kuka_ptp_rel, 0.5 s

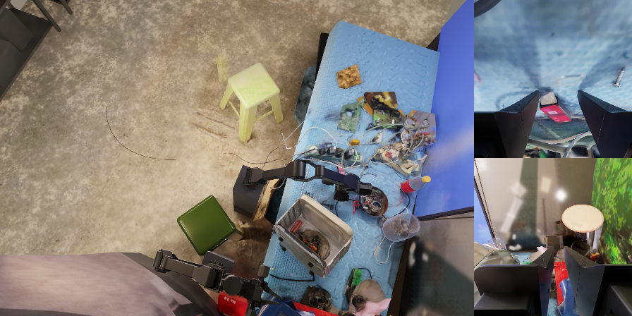R joints 7 36 55 -24 4 1, 257 -208 378, 99 6 -9, 5 -100 -1, 13. L joints 14 128 95 -53 -24 100, 408 405 9, -3 41 -91, -100 -8 0, 51. Camera 72 -128 1578, -11 27 -96, 92 38 0

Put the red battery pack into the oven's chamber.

R: PTP_REL {A1 -6.89, A2 -20.22, A3 -2.58, A4 15.19, A5 -4.90, A6 0.01}
R: GRIP(14.6)
L: PTP_REL {A1 0.02, A2 -3.95, A3 -6.47, A4 3.60, A5 0.15, A6 3.42}
L: GRIP(50.9)
